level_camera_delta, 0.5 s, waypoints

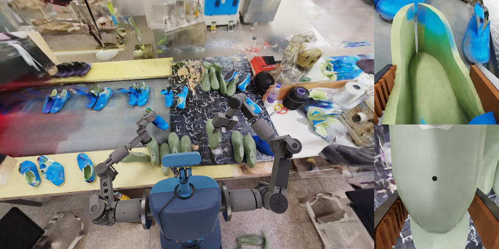R 173 941 520, -34 92 -20, -94 -34 3, 41. L -324 1048 758, -2 54 84, 90 -35 25, 52. Camera 1138, -2 85 53, 100 3 0

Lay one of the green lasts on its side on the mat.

R500500500500500500459 L456557493500500501459
